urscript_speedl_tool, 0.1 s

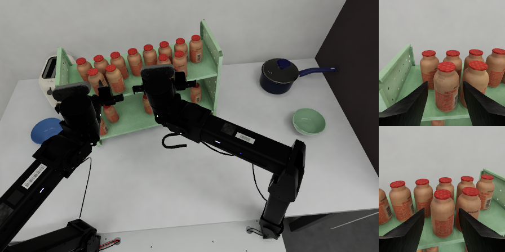R -85 479 508, -11 12 99, 99 1 11, 44. L -282 478 451, -20 12 97, 98 0 20, 44. Camera 843, -2 84 54, 100 2 0

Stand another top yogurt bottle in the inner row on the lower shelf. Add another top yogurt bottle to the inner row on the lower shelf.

speedl(in_tool([-0.002, -0.002, -0.004, 0.00, 0.00, 0.00]), a=5) # right
rq_move(129) # right
speedl(in_tool([-0.004, 0.000, -0.002, 0.00, 0.00, 0.00]), a=5) # left
rq_move(131) # left
